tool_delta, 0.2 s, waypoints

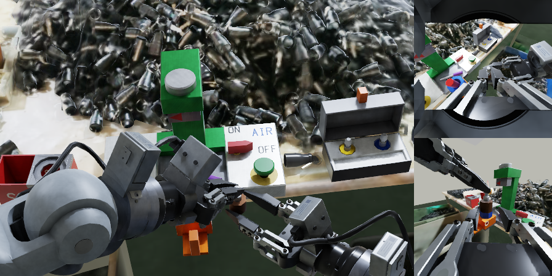R 1 721 530, -78 0 63, 63 4 77, 43. L -5 678 526, 61 58 54, 68 -3 -74, 12. Camera 850, -5 73 68, 100 7 0

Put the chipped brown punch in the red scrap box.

R501499500501500500501 L494463426515502492488
